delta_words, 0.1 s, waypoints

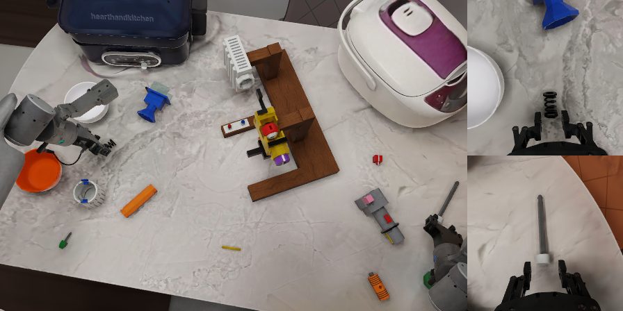R 494 897 116, 40 74 54, 80 1 -60, 38. L -338 891 322, 17 97 19, 73 0 -68, 28. Camera 949, 0 95 31, 100 0 0

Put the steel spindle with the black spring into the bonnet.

R right 3 down 18 away 6 ccw 1 close 1 L right 3 down 19 away 2 tipaway 0 open 1
